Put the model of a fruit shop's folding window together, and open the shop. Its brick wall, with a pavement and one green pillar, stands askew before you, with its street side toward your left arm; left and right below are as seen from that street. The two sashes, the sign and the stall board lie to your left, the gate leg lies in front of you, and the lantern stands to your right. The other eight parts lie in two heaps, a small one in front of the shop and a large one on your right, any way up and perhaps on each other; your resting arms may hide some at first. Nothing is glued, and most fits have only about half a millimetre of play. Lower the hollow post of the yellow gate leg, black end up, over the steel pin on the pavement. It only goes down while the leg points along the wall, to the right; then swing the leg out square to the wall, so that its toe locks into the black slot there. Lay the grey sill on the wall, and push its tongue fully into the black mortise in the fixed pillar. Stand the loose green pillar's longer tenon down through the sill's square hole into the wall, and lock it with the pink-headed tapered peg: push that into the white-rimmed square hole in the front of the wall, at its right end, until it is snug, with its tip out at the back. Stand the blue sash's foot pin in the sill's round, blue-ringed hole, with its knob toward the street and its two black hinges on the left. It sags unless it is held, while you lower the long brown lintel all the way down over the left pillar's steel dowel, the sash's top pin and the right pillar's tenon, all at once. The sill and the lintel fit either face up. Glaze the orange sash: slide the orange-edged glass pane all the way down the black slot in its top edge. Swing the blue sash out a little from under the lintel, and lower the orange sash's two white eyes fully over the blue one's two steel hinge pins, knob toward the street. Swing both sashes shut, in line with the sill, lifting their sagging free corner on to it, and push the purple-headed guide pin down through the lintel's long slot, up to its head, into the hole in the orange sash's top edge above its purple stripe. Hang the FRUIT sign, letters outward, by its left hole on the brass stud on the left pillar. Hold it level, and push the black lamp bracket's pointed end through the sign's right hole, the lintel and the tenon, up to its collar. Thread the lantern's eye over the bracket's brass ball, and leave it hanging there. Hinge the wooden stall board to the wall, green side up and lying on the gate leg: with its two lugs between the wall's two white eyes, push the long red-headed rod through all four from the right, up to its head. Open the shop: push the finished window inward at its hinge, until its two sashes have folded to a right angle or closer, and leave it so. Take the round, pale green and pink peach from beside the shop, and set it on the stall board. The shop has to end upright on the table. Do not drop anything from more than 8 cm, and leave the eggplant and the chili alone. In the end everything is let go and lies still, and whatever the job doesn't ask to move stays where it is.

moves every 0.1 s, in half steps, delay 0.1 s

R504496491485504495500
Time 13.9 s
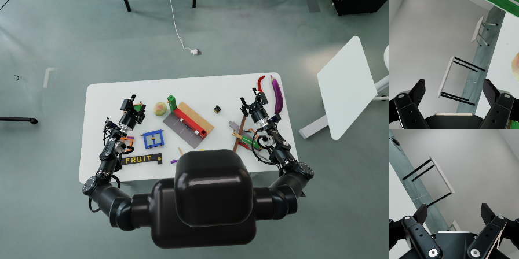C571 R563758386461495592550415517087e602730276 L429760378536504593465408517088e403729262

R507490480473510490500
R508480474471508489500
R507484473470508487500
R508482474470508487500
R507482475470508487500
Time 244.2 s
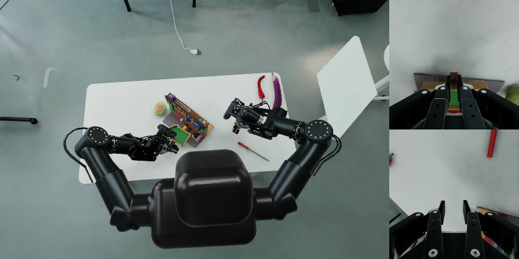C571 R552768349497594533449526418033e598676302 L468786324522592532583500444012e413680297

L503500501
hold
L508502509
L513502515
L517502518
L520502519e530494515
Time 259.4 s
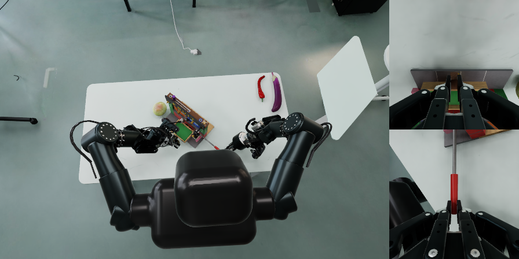C571 R533787312449583479556550566011e586676309 L471787331526592529575500434012e421676300

R489500509e508510498
R492500509
R492500509
R494500506
R498500504
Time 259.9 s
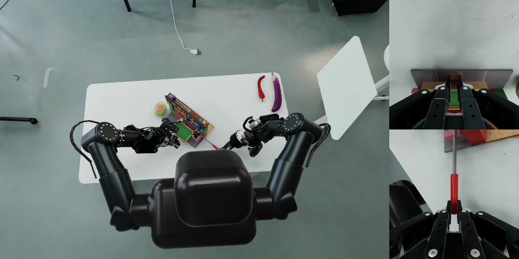C571 R530787314449583479556550566012e586678309 L471787331526592529575500434012e421676300

hold
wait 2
R485500513
R469500527
R460500535
R459500533
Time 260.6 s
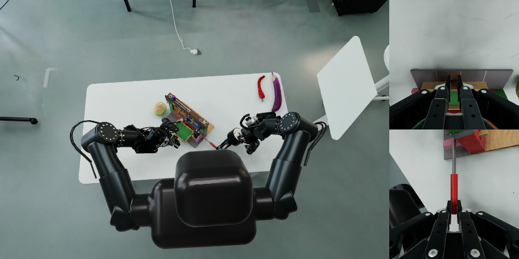C571 R526787318449583479556550566011e583679311 L471787331526592529575500434012e421676300

R476500518e495516503
R481502515e499516503
R479500519
R477500520
R485500511
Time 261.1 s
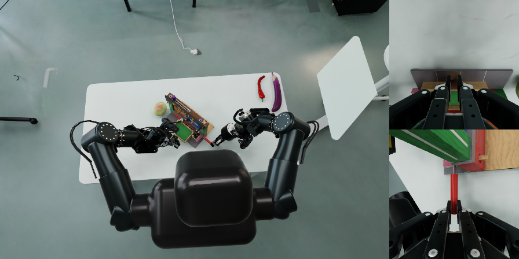C571 R520787324449583480556550566011e580682312 L471787331526592529575500434012e421676300

R491502508
R491502508
R491500508
R491500508
R491500508
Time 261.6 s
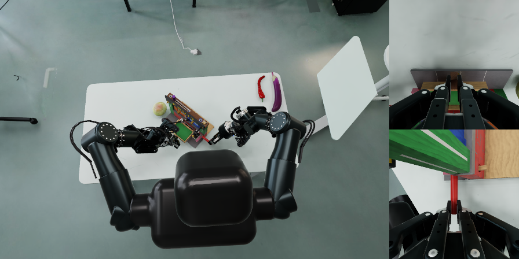C571 R517787326449583480556550566011e577684313 L471787331526592529575500434012e421676300

R491500508e500510500
R490500506e500510500
R491500508
R492500507
R493498504
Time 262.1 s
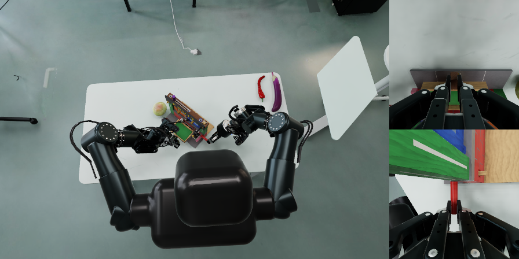C571 R516787327449584479556550566011e576685313 L471787332526592529575500434012e421676300

R493498504
R493498504
R493498504
R493498504
R493498504
R493498504
R493498504
R493498504
R493498504
R493498504
R493498504
R493498504 L500500500500502500514
R493498504 L501500502500502500514
R493498504 L501500502500500500511
L493502504
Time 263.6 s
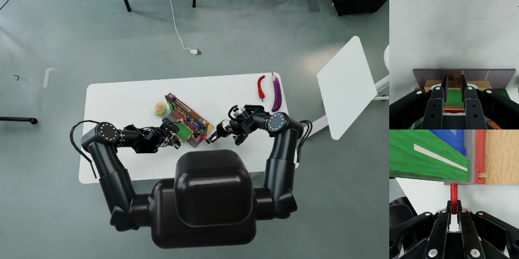C571 R515787328449584479556550566011e576685313 L472787331527592528574499433024e421676300

L493502504
L495502503
L497500502
hold
hold
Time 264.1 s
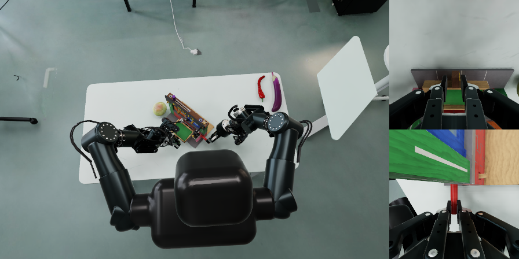C571 R515787328449584480556550566011e576685313 L472787332526592529575499433025e421676300

R498498504
R494498506
R492498507
R491500508
R491500508
R492498507
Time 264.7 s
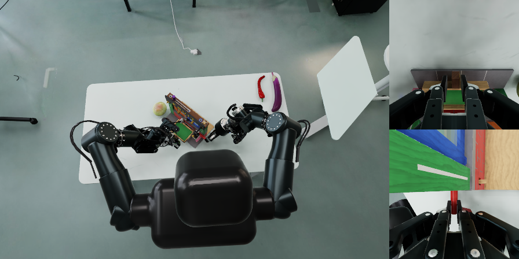C571 R513787329449583480556550566011e574686314 L471787331526592529575499433025e421676300

R492498507
R491498508
R492498507
R496498505
R496498505
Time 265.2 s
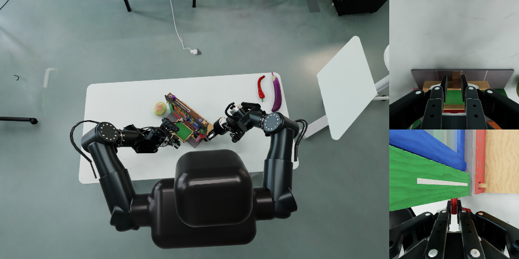C571 R512787330449584479556550566011e573686314 L471787331526592529575499433025e421676300

R498498504
R498498504
R498498504
R498498504
R498498504
R498498504
R498498504
R498498504
R498498504
R498498504
R498498504501500502514
R498498504501500502514
R498498504503500501511
R505504497
R505502497
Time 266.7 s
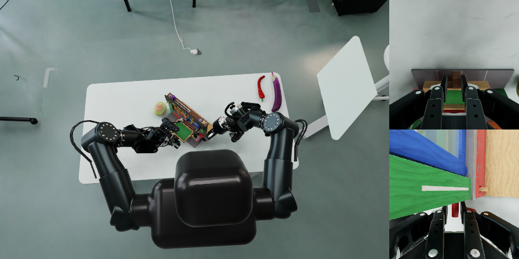C571 R510786331448583480555550567024e573686314 L471787331526592529575499433025e421676300

R504502500
R504502500
hold
hold
hold
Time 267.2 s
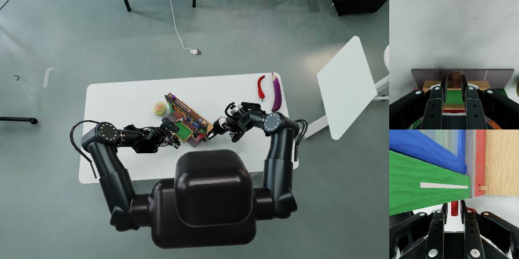C571 R511787331449583480555550567024e573686314 L471787331526592529575499433025e421676300

hold
R515478505 L494474494
R529456511 L489450488502500499500
R540448521506496494500 L496442500508502493500
R543454522511492491500 L503448510512504489500
R543462522518488487500 L512462521517504481500
R545472522522486485500 L516476528521504476500
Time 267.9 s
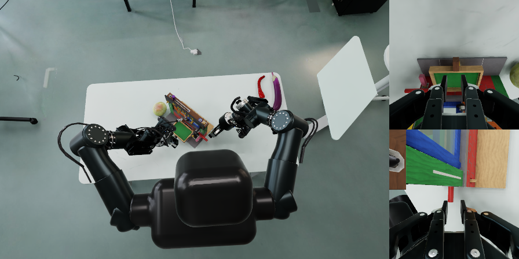C571 R520777334454587482554544572024e577677312 L471776332532588534573499432025e415670296

R543480522523484484500 L514492524523502475475
R543484522524484482500 L512502521523500475475
R540484521526482481500 L509508516524498477487
R541484523527482482500 L504510514525496476500
R542486520527482482500 L503512510525496476500
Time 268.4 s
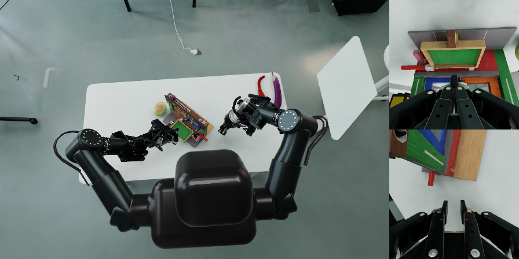C571 R530774339469595495548520585024e578667309 L475773338550571550571500430000e409676294

R543486519524482482500e492462486 L502514511524496477500
R542486520524482482500e490464487 L503516510524496477500e480582481
R543486522526482481500 L505516509525496476500e481590474
R541486518524482482500 L499518510525494476500
R542486520524482482500 L501518509524496477500
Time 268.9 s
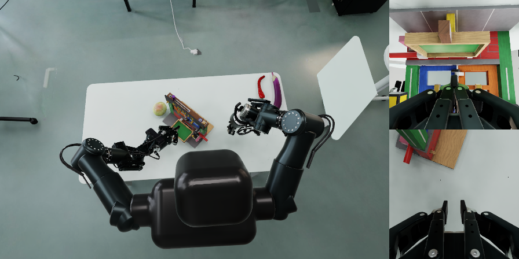C571 R542771344485598514534492593024e578659306 L477774342561543566573501432000e404695291

R542486520526482481500 L510516510520498479500e492594454
R537486516522484483500 L510516513518496483500e490592443
R523492508513490490500 L502514508510494490500
R506496503505496497500 L508512509503498494500
L516506516506500494500
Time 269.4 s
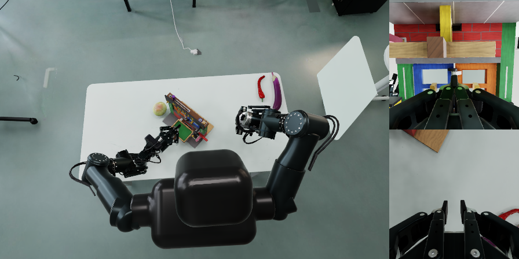C571 R551768349497595532518469593024e578655304 L479776346564520574575502434000e404715281

L517504518506498494500e511536482
L515506510
L510504510
L512502509
L513500511e503522482
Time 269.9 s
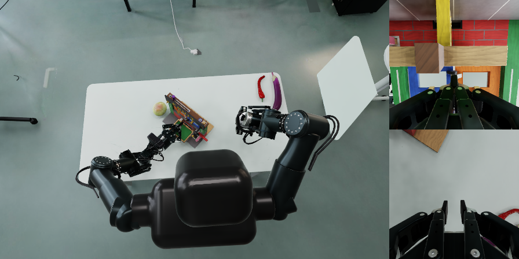C571 R551768349497595532518469593024e578655303 L482777350564516575576502435000e406720279

L513500511e502526476
L504504507
L503504501
hold
hold
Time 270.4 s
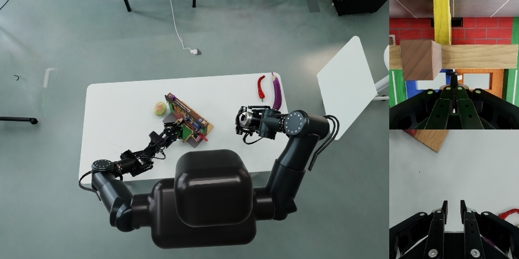C571 R551768349497595533518468593024e578655303 L483777352564516575576502435000e407724277

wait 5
L505500504
L507500508
L509500508
L509500511e505518485
L510500513e506522483
L505502513
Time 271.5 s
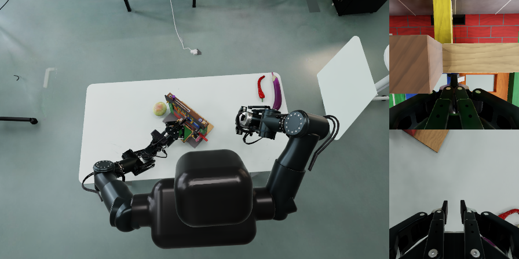C571 R551768349497595533518468593024e578655303 L485777354565515575575502434000e409725276

L509502511
L510500513
L515498519
L523498524e522518499
L527498523e524522498
